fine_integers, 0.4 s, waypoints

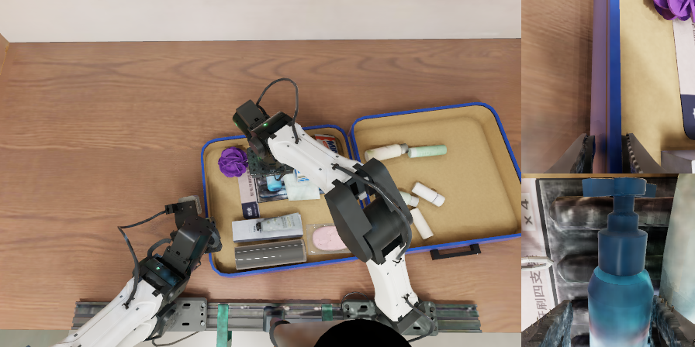R 345 11 48, 10 1 -100, 14 -99 1, 46. L 206 160 44, 64 -16 -75, 13 -94 31, 15. Camera 18 16 914, 34 2 -94, 1 -100 -2
34544,1101,4764,-31293,-2169,-1501,4587,20580,15978,4373,27070,3336,9591,1459

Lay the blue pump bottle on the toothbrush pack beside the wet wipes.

35210,1469,7429,-31382,-2192,-1311,4461,20572,16042,4318,27014,3484,9578,752
